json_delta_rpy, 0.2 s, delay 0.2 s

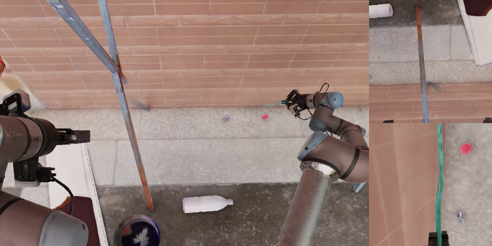R 915 -466 372, 46 45 -77, -85 -2 -53, 5. L 376 361 1038, 48 -1 -88, 1 100 -1, 88. Camera 82 73 1631, 49 0 -87, 1 -100 0

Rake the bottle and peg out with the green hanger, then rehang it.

{"right": {"position": {"x": -0.7, "y": -0.2, "z": -2.7}, "grip": 0.00}}
